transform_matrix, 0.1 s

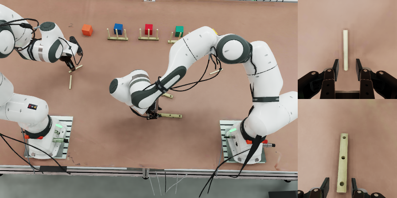R 105 -67 40, -4 -62 -79, -100 6 1, 39. L 379 452 40, 0 -1 -100, -82 -57 0, 35. Camera -315 0 1169, 40 -1 -91, 2 -100 2
right matrix: -0.042 -0.998 -0.045 0.105 -0.785 0.061 -0.616 -0.067 0.618 0.009 -0.786 0.040; gripper: 0.039
left matrix: 0.571 -0.821 0.000 0.379 -0.821 -0.571 -0.006 0.452 0.005 0.003 -1.000 0.040; gripper: 0.035

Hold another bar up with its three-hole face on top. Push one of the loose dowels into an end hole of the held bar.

right matrix: -0.060 -0.997 -0.044 0.103 -0.796 0.074 -0.600 -0.064 0.602 -0.001 -0.799 0.025
left matrix: 0.577 -0.817 -0.002 0.386 -0.817 -0.577 -0.002 0.449 0.000 0.003 -1.000 0.021; gripper: 0.036
